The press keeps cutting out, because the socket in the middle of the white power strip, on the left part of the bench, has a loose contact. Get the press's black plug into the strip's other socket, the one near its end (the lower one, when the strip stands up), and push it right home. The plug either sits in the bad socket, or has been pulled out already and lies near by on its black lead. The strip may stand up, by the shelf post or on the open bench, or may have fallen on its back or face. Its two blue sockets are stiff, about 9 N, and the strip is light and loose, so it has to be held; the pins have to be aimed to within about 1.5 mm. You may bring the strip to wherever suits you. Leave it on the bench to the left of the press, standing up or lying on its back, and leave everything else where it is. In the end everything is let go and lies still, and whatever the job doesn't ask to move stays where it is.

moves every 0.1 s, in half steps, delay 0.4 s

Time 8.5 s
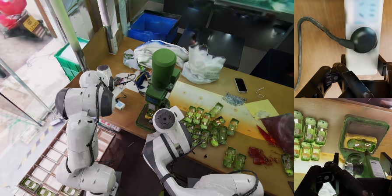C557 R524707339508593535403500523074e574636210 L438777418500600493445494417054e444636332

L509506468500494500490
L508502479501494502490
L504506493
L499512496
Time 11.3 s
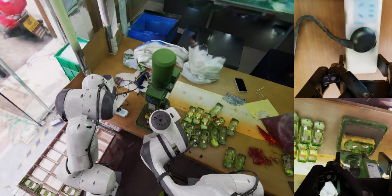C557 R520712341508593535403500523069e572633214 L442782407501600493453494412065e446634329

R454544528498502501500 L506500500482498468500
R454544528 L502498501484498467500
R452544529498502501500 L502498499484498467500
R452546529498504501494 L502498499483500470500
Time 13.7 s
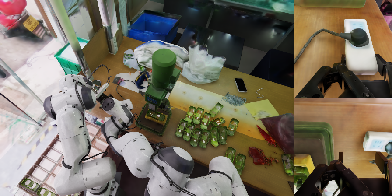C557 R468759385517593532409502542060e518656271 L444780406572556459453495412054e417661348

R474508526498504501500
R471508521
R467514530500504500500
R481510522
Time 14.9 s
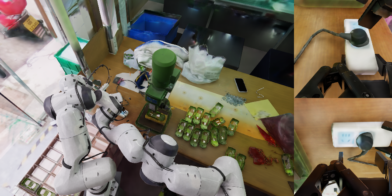C557 R454767401521592532412503548060e514677289 L444781406572556459453495412054e417661348

R492500507
R494496502
R496494501
R498496501
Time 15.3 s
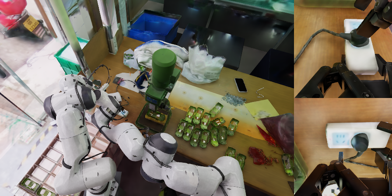C557 R452768403521593532412503548060e514680292 L444781406572556459453495412054e417661348

R498496501
R498496501
R498496501
hold
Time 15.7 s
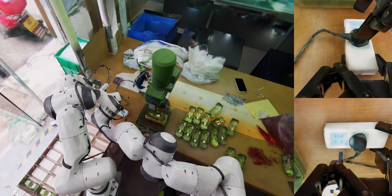C557 R452768403521593532412503548060e514681293 L444780406572556459453495412054e417661348

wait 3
R500520500500500500495
R499542498498498501495
R499550502501498502490
R499540504501500502493
R499518502500500500495
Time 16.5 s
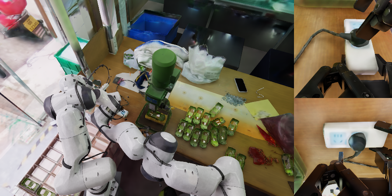C557 R452768403520593531413503549059e514682293 L444781405572556459453495412054e417661348

R498510501
R498506501500500500460
R500504500500500500460
R502502501500500500460
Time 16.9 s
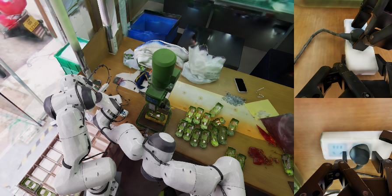C557 R452776403520593531412503548048e514685294 L444781405572556459453495412054e417661348

R502504501500500500463
R501504502500500500464
R501504502500500500464
R501504502
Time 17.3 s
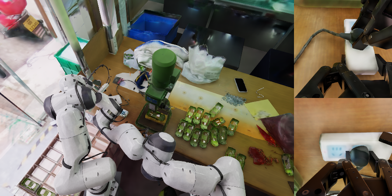C557 R451777403520593531413503548037e514686294 L444780405572556459453495412054e417661348

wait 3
R501494502
R501482502
R501472502
R501462502
R502454501
R508458498
R523484487
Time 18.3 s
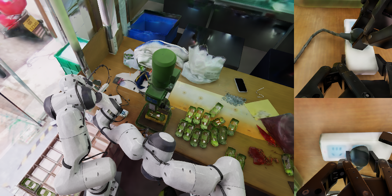C557 R451776402520593530413503549036e514685294 L444780405572556459453495412054e417661348

R528496483
R528500483
R514496490
R512494492
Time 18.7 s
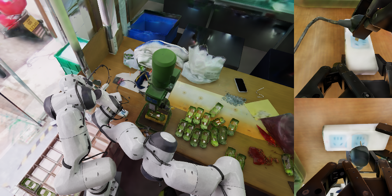C557 R453769402520593530413503549036e514681292 L444780405572556459453495412054e417661348

R512498492
R516500491
R512498490
R512496490
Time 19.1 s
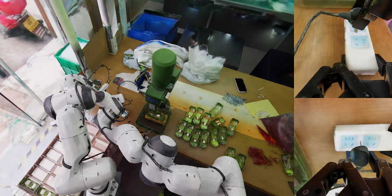C557 R457770400520593531413503549036e513677287 L444781405572556459453495412054e417661348

R514496492
R510496493
R505494494
R499494498
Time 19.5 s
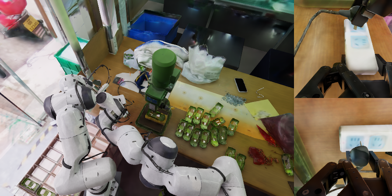C557 R459771399520593531413503549036e513676285 L444781405572556459453495412054e417661348

R499496498
R499496498
R499496498
R499496498
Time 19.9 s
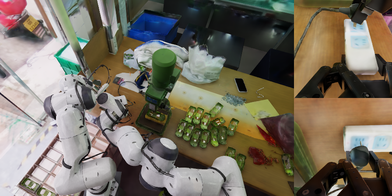C557 R461771398520593531413503548036e513674284 L444781405572556459453495412054e417661348

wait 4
R500504500
R501508498
R500512500
R498514501
R499514502
R499514502
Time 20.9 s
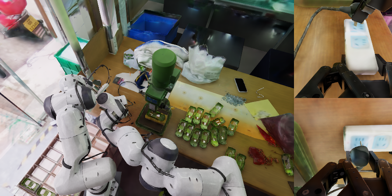C557 R461771398520593531413503549036e513674283 L444781405572556459453495412054e417661348

R499510502
R499506502
R500506500
R500504500
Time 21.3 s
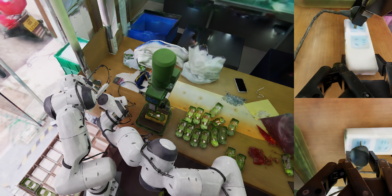C557 R461773397520593531413503548036e513675283 L444781405572556459453495412054e417661348

R501504502
R500504500
hold
hold
R500506500
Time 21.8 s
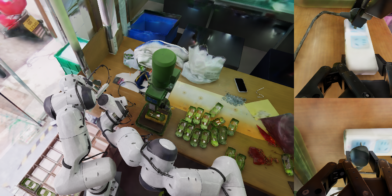C557 R461774397520593531412503548036e513675283 L444781405572556459453495412054e417661348

R500512500
R500512500
R500512500
R500512500
R500514500
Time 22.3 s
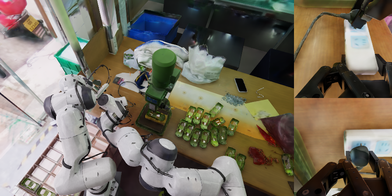C557 R461774397520593531413503548036e513676284 L444781405572556459453495412054e417661348

R500516500
R500514500
R500506500
R500506500
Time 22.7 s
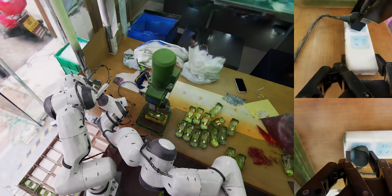C557 R461776397520593531413503548036e512677284 L444781405572556459453495412054e417661348

R500506500
R500506500
R500506500
R500506500
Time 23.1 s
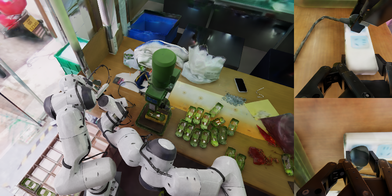C557 R461777397520593531413503549036e512677284 L444780405572556459453495412054e417661348

R500506500
R500506500
R500506500
R500506500
R500506500
R500506500
R500506500
R500504500 L498500501
R500504500500500500514 L500500500
hold
R500498500500500500518 L500500500500500500514
R500492500500500500512 L500498500500500500507
R499466498 L497492503500500500523
R499440498 L494482508499500498518
R504428486500500500508 L476454519499500498518
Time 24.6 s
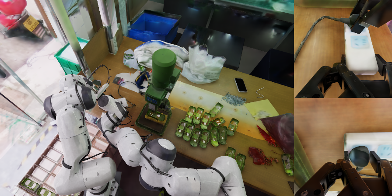C557 R461777397520593531413503549051e512677284 L444781405572556459453495412054e417661348

R508434479499500498508 L462434526499500498508
R513442473499498498514 L452422529499500498506
R511440474500498500508 L455426525
R510462485500500500506 L475460515
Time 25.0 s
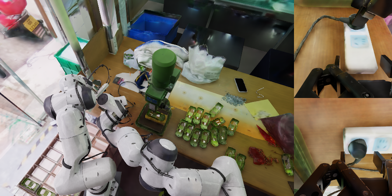C557 R461768397520593530413502549056e513673282 L442779406572556458453494412078e416661348

R507486494 L493482506
R503502503 L504498501
R499498504 L503496503
R498492501 L499492504
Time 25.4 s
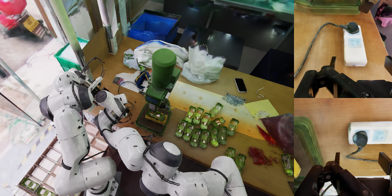C557 R463758392519593530412502548070e514667277 L433766411572556458453495412085e414659346

R500494500 L499492504
R502496499 L501494502
hold
hold
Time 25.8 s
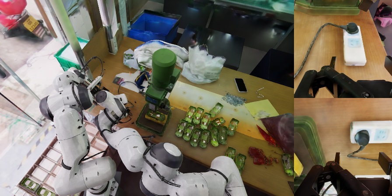C557 R463758392520593531413503548070e514666277 L434767411572556458453494412085e414659346

hold
hold
hold
hold
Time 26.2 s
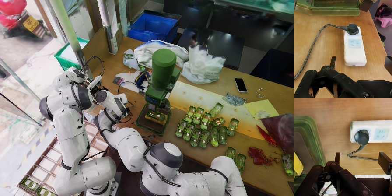C557 R463758392520593530413503548070e514666277 L434766411572555458453495412085e414659346

hold
hold
hold
hold
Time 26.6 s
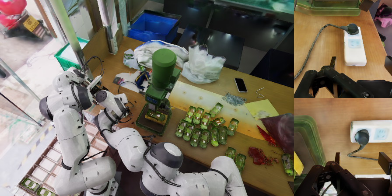C557 R463758392520593530413503548070e515666276 L434766411572555458453495412085e414659346

hold
hold
hold
hold
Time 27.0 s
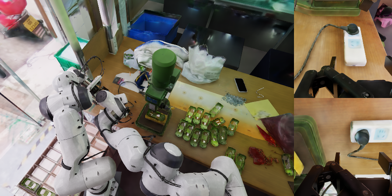C557 R463758392520593530413503548070e514666276 L434766411572555458453495412085e414659346

done
